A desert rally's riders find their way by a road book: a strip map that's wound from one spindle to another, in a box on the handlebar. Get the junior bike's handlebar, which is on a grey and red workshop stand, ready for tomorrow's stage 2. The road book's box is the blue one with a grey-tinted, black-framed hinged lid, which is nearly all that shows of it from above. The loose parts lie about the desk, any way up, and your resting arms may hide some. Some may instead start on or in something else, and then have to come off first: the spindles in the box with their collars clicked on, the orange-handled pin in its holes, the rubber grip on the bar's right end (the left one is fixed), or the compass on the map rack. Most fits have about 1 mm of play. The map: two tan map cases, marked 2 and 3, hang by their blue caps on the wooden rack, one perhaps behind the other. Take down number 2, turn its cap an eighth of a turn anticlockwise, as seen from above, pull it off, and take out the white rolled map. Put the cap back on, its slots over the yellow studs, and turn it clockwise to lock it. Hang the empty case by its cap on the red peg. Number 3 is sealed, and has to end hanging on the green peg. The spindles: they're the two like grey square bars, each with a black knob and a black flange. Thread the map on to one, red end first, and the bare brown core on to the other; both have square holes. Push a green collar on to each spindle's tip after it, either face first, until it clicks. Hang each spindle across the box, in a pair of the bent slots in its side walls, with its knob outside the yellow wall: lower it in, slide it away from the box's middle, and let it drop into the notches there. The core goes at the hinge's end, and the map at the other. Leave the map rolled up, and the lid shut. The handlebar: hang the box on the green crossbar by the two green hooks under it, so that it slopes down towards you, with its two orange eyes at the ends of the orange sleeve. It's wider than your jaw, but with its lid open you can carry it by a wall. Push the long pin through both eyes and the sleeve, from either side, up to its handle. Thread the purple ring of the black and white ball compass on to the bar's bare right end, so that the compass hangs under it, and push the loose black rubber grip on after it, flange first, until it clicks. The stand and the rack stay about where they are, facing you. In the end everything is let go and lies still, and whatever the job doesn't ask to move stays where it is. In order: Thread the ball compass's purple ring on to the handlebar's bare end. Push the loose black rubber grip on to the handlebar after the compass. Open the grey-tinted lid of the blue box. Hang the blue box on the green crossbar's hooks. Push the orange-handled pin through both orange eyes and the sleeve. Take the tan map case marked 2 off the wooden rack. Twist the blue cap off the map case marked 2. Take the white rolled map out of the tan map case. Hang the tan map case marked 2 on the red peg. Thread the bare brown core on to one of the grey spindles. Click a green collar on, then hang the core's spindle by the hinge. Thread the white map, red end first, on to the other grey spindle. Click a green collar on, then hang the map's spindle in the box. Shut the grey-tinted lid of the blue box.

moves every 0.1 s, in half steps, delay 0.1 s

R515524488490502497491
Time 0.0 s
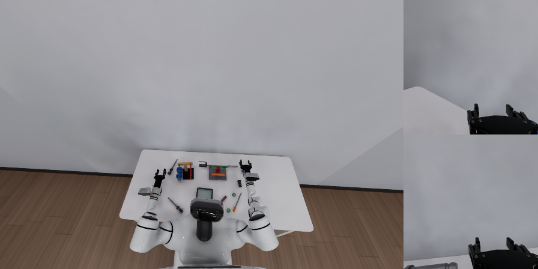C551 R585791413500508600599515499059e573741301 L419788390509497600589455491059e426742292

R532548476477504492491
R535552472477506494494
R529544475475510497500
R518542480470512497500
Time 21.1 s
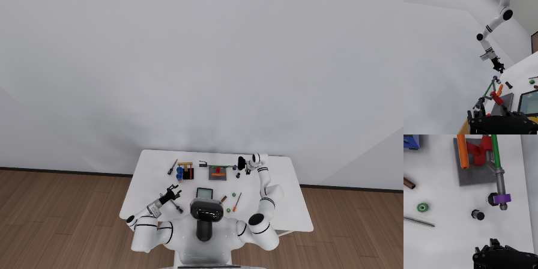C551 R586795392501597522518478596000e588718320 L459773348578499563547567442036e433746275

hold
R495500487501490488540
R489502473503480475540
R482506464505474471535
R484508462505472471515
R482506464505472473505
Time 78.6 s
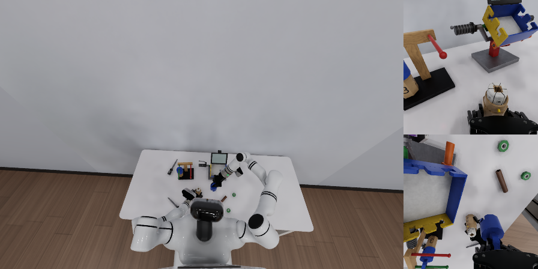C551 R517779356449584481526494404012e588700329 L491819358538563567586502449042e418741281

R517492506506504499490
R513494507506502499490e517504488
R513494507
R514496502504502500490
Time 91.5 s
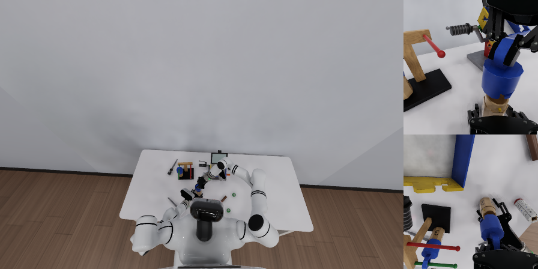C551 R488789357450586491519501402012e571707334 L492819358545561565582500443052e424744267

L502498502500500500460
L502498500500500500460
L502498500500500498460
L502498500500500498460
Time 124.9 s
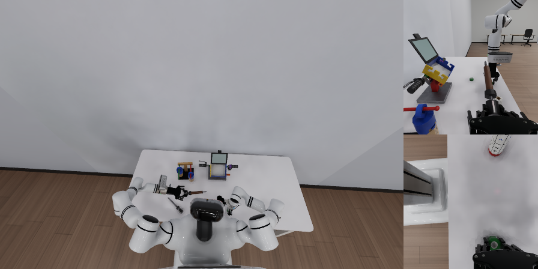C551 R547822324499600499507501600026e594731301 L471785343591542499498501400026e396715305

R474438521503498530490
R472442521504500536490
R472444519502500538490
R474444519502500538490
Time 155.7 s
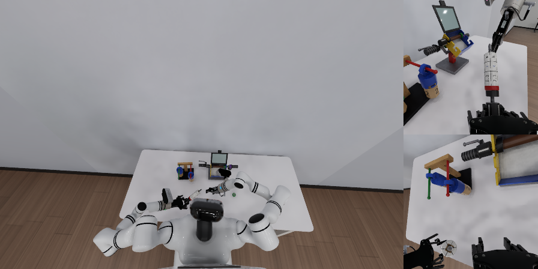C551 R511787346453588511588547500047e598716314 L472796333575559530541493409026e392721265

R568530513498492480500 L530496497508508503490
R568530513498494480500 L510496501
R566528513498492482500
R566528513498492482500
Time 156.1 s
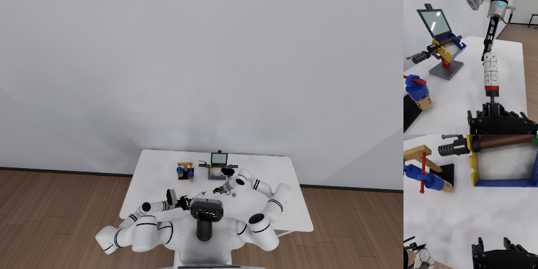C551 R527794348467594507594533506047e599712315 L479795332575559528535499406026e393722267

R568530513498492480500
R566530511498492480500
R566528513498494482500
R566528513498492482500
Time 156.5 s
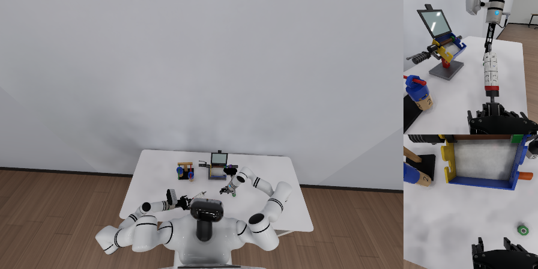C551 R541801350480598503597520512047e599710317 L479795332575559528535499406026e393722267

R562526513498494482500
R537516510499496488500
R529512507499496490500
R529514505499496492500
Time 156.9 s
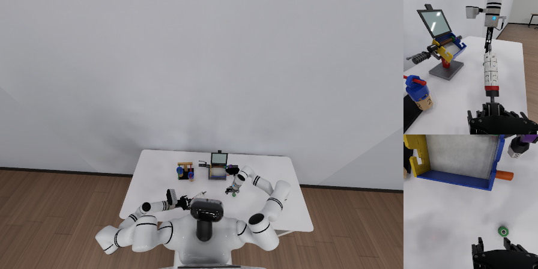C551 R552805352490600501598510516047e598709318 L479795332575559528535499406026e393722267

R529514507499496492500
R523512506499496494500
R517508504499498494500
R512508503500498496500
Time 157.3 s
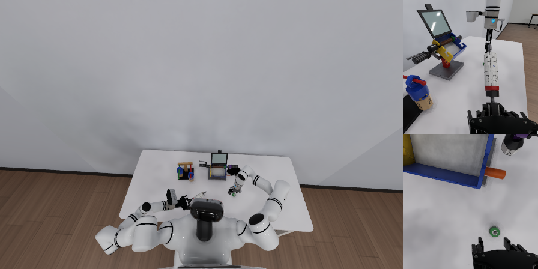C551 R557807353495600500598505519047e598709318 L479795332575559528535499406026e393722267

R510506503502498496500
R511506505
R508506503500498496500
R510508503
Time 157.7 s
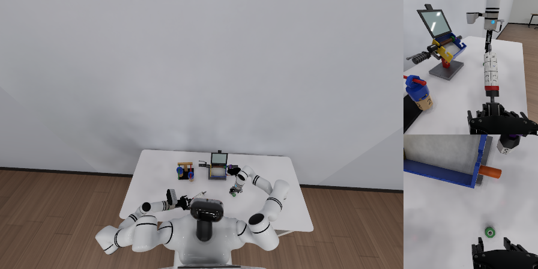C551 R560809353499600501598501520047e598709319 L479795332575559528535499406026e393722267

R504504502
hold
hold
hold
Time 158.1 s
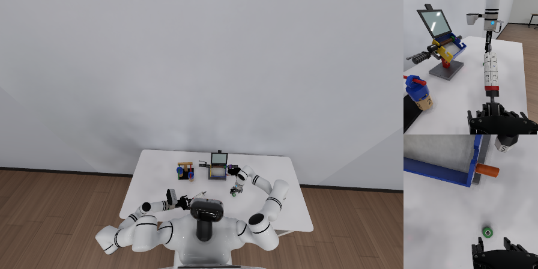C551 R561810353500600500598500521047e597710319 L479795332575559528535499406026e393722267

R498522502
R498540502
R498542496
R496528498
R496524498
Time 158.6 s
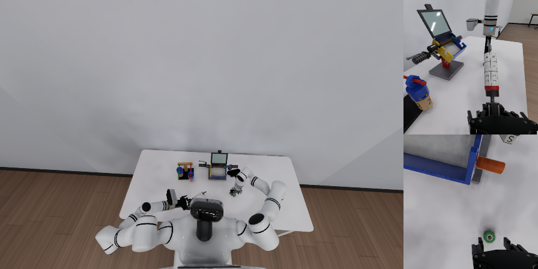C551 R561815354500600500598500521047e595712319 L479795332575559528535499406026e393722267

R498522500
R500520498
R500516498
R498514498
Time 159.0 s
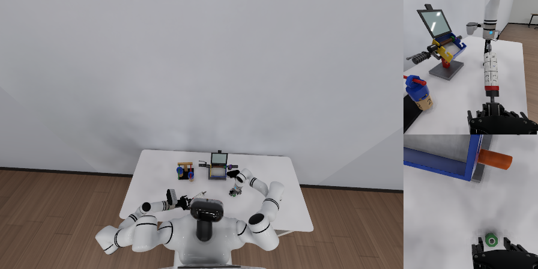C551 R561820354500600500598500521047e594715318 L479795332575559528535499406026e393722267

R498514498
R498514500
R500514500
R500510500500498500460
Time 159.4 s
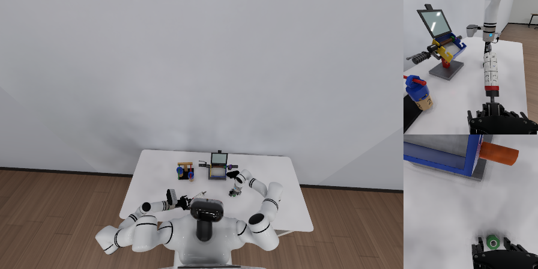C551 R561822354500600500598500521047e593716318 L479795332575559528535499406026e393722267

R500504498500498500460
R500502498500500500466
R500500498500500500475
R500500498500500500475
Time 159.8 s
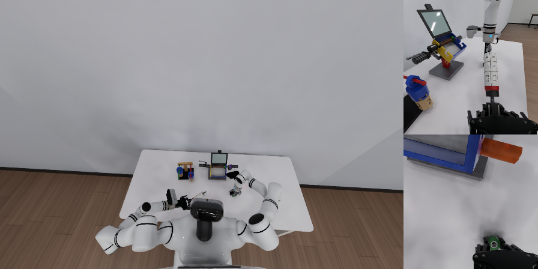C551 R561823354500600500598500521025e592717318 L479795332575559528535499406026e393722267

R500500498500500500475
R500500500
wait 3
R496470498498500502490
R492440499498500504490
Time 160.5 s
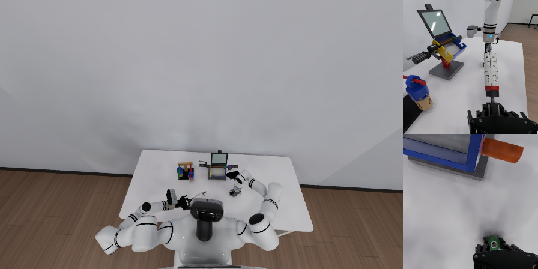C551 R561822353499600500598501522025e593716318 L479795332575559528535499406026e393722267

R468422501496498517490
R447418498493494529490
R439418495492494535490
R439418493490496535490
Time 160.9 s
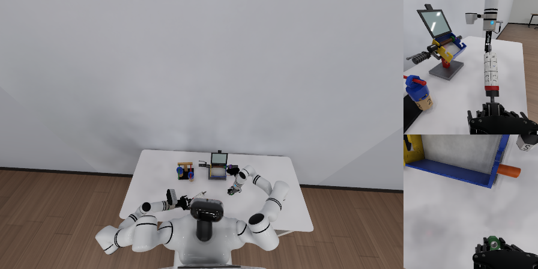C551 R552807352484599495596517524026e598710318 L479795332575559528535499406026e393722267

R439420491490498535490
R437420491490496535490
R436420489490496535490
R434420489490496535490
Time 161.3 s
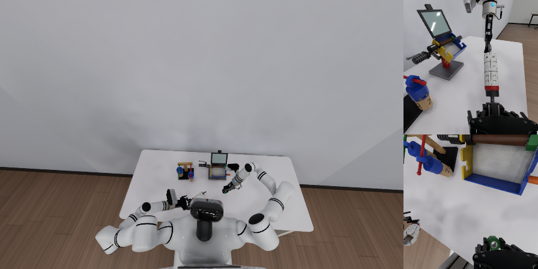C551 R537790349459590486586544525026e600708317 L479795332575559528535499406026e393722267

R435420491490496537490
R432420489488496538490
R428420490488494538490
R428420488490494537490
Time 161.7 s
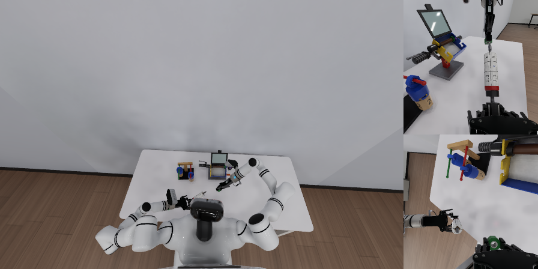C551 R524774346437574478571567523026e599709317 L479795332575559528535499406026e393722267

R447454490492496523490
R469488491497498508490
R477500494498498504490
R481500496
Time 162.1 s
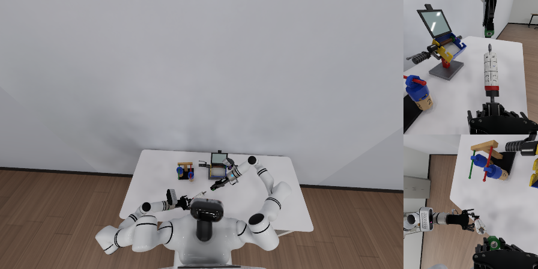C551 R515766345428564474560577522026e596711319 L479795332575559528535499406026e393722267

R483500496500500504490
R484500498
R483500496498500504490
R486500498
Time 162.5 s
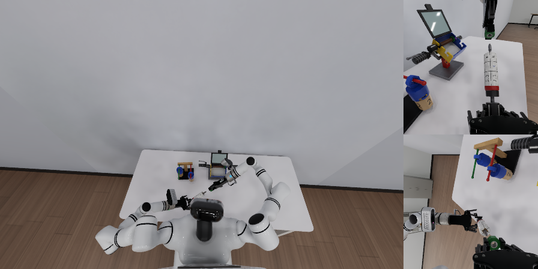C551 R511766344426562473558578521026e595712319 L479795332575559528535499406026e393722267

R492500499
hold
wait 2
R486508498500498498490
R471516493
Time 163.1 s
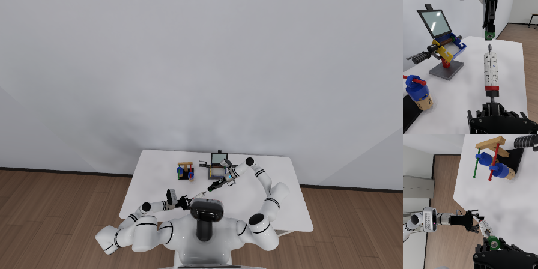C551 R510767343426561473558579521026e594713319 L479795332575559528535499406026e393722267

R477510494
R483508494
R481514494
R479514490
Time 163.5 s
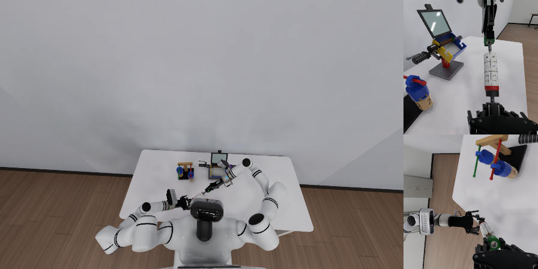C551 R506769342427562472558578521026e592715320 L479795332575559528535499406026e393722267

R483512492
R485510494
R487508495
R487506495
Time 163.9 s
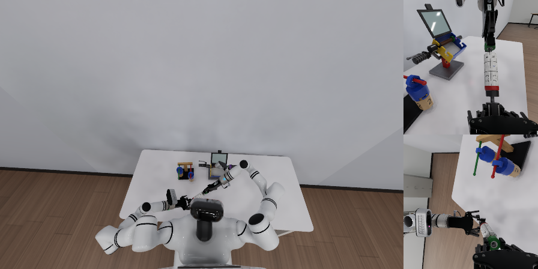C551 R503772341427562472558578522026e591717320 L479795332575560528535500406026e393722267

R487508495
R487508495
R492504497
R496502498
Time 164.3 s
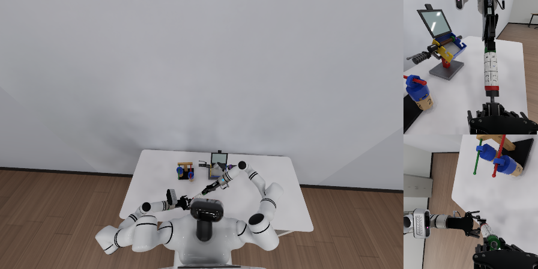C551 R501774340427562472558578522026e590718320 L479795332575560528535500406026e393722267

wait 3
R500498498
R502498500
R502498500500498500514
R500498500500498500513
R500498502500500500510
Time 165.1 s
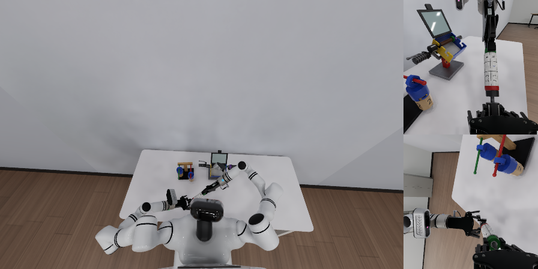C551 R500774340427562472558579522031e589718320 L479795332575560528535500406026e393722267

hold
hold
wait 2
R523480508
R544462517
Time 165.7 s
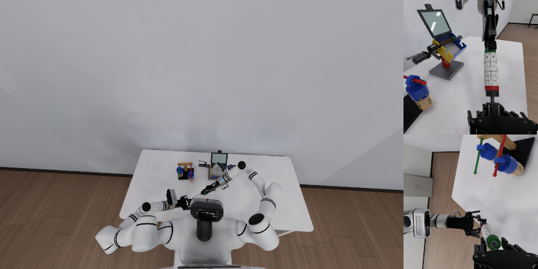C551 R501773340427562471558579522037e590717320 L479795332575560528535500406026e393722267

R540470520
R547478511
R561474505
R561480507
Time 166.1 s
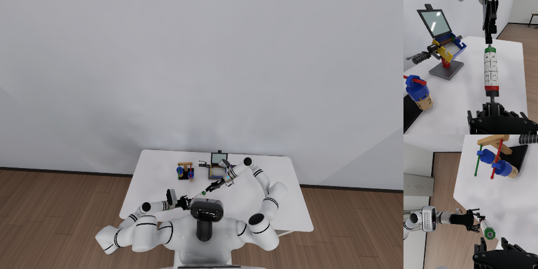C551 R508767342427561471557579522037e593714320 L479795332575560528535500406026e393722267

R563484503 L512494521507502509490
R568482499 L526490539512504517490
R568482501 L528482551520508518490
R568482501 L526482554522508520490
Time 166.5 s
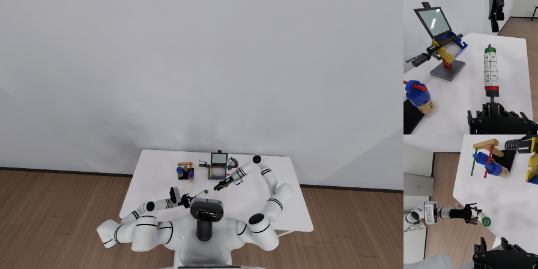C551 R522762343427562471557579522037e599710317 L482794336571564530535504406026e392721274

R570482500 L528484551520506522490
R568484501 L531484547520508520490
R568482501 L535484546518508518490
R570480500 L535484546516506518490
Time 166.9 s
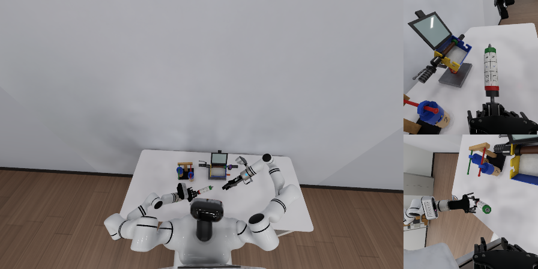C551 R536758342427562471557579522037e603706315 L487792346562570536530521407026e396726282

R568482499 L535480546516506516490
R538490500 L538482552518506520490
R510496501 L541480560520506522490e572536553
L537480544516504514490e556526538
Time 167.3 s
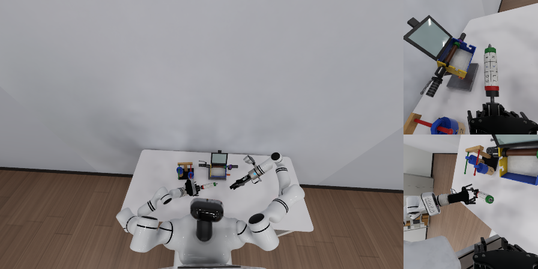C551 R546756342427562472558579521037e605702314 L493790356553574542522536409026e405732290

L537484540514504515490
L536486552516506522490
L533484543514504517490
L533484541514504515490
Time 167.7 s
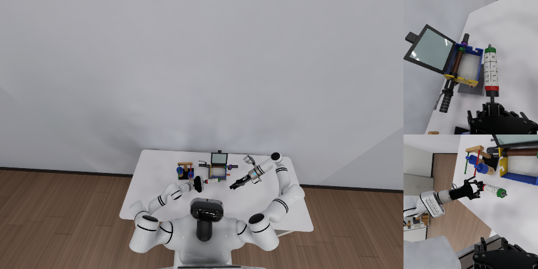C551 R546755342427562472558579522037e605702314 L499787366544575548514548413026e417735300

L529488545514504519490
L531484543514504517490
L523488524509504509490
L516492518507502507490
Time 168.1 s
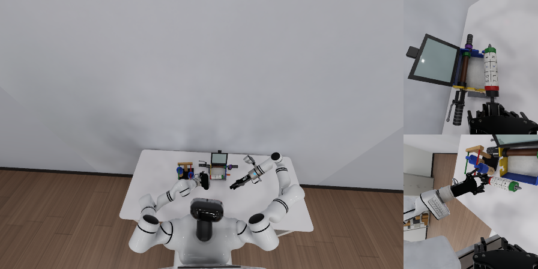C551 R546755342427562472558579522037e605702314 L504784374537575554506556417026e426734309

L513494523507502509490
L514492521507502509490e518480532
L512494519507502507490e512478533
Re502488502 L506494519507502507490
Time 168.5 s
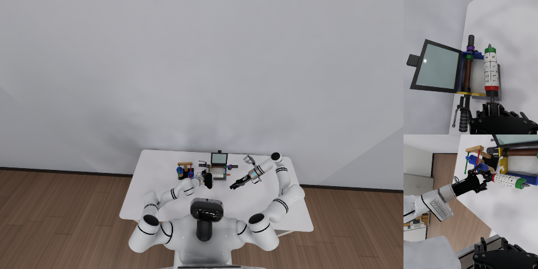C551 R546755342427562472558579522037e605702314 L507783377534575556503559419026e430732313

Re502488502 L504494518505500506490
L508494515505500506490
L508494515505500506490
L507494513e505480524
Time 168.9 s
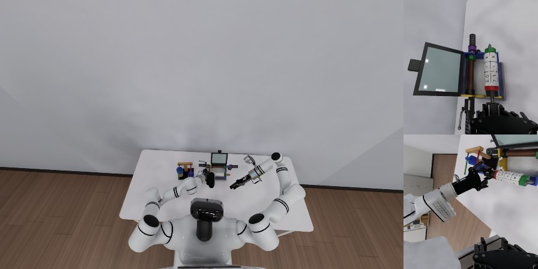C551 R546755343427562472558578521037e606701314 L509782380531575559498562422026e433730316

L503496508e498482518
L499496508
L496498504
hold
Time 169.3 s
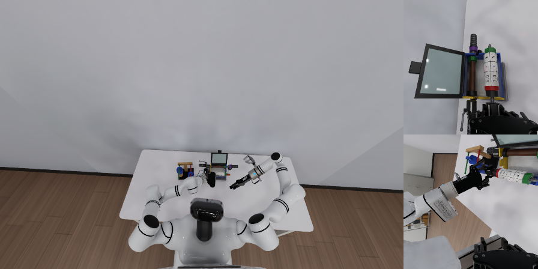C551 R546755342427562472558579522037e606701314 L509782381530575559498563422026e433728319

hold
L498500504
hold
hold
hold
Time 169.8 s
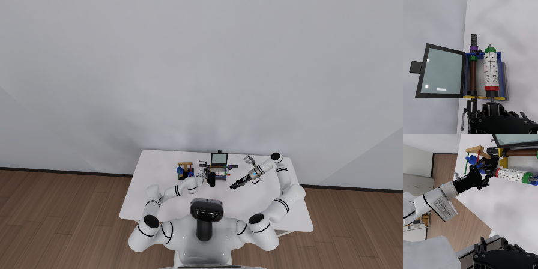C551 R546755342427562472558579522037e606701314 L509782381530575559498563422026e434728319

hold
L499512510
L500526520500500502490
L500532520
L504528518
L502528516e505490510
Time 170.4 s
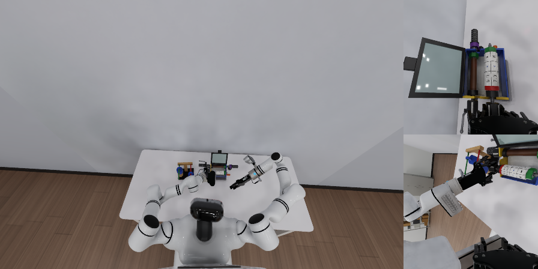C551 R546755342427562472558579522037e606701314 L509787385529575560498563422026e434728319

L503524514e503488512
L499512510
L500508498
L501508490
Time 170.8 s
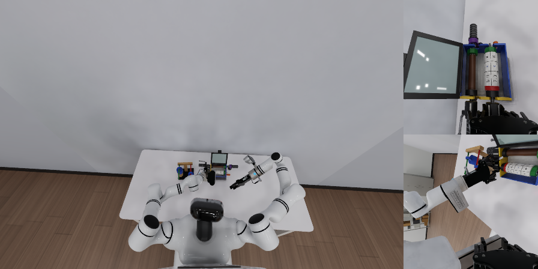C551 R546755342427562472558579522037e606701314 L509790387529575560498563422026e435727320

L501508488
L500510486e496494504
L500512482e497492506
L500510484
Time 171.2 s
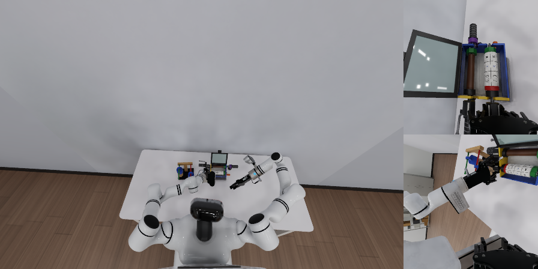C551 R546755342427562472558579522037e606701314 L509791386530574561499564423026e434727320

L501512488
L501514494
L502508500
L502504498
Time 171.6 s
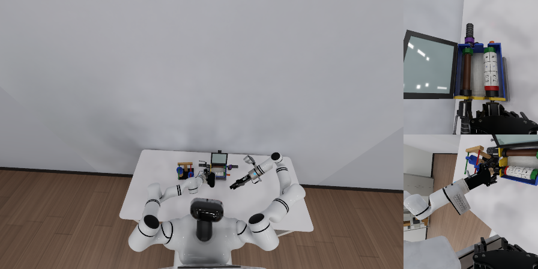C551 R546755342427562472558579522037e606701314 L509793385529574560498563423026e434726320

hold
hold
L500502498498500500514
L500502498498500500512
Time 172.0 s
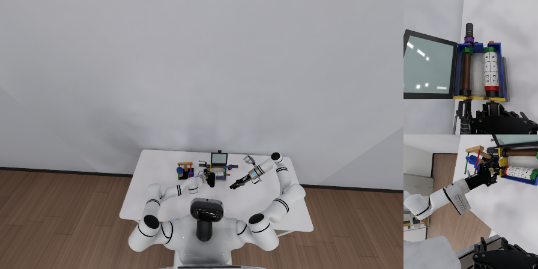C551 R546755342427562472558579522037e606701314 L509793385529575560498563422026e434726320

L500500500500500500510
hold
hold
hold
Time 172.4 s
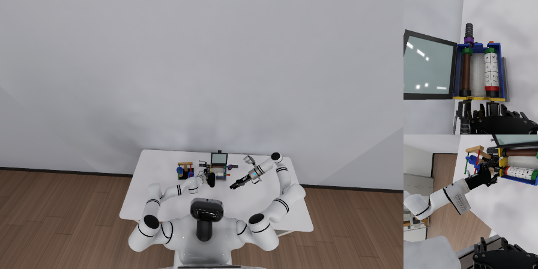C551 R546755342427562472558579522037e606701314 L509793385530575560498563422036e434726320

hold
L492484485
L487466471
L481460470
L479462470
L486478483
